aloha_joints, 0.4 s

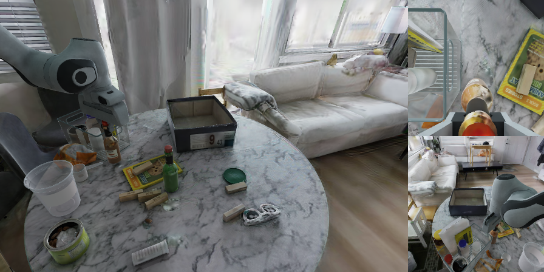R joints 9 16 3 -124 -2 140 53, 547 117 169, -2 -1 -100, 10 -99 1, 21. Camera 216 -516 568, 69 46 -56, 57 -82 3
[0.163, 0.285, 0.050, -2.170, -0.033, 2.438, 0.920, 0.27]

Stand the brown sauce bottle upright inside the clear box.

[0.160, 0.094, 0.059, -2.094, -0.001, 2.185, 0.896, 0.20]
